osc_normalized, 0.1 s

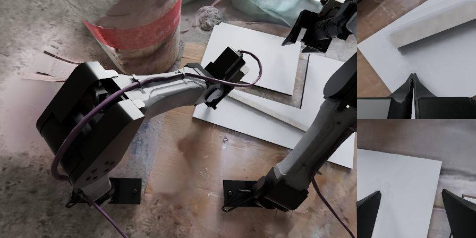R 529 -426 32, 56 9 -83, -17 -96 -22, 87. L 305 -101 27, 35 -36 -86, -74 -67 -2, 0. Camera 55 1 591, 30 3 -95, 2 -100 -2

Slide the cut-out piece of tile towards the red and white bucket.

[-0.003, 0.012, 0.006, 0.011, 0.004, 0.001, -1.00, 0.000, 0.000, 0.000, 0.000, 0.000, 0.000, 1.00]
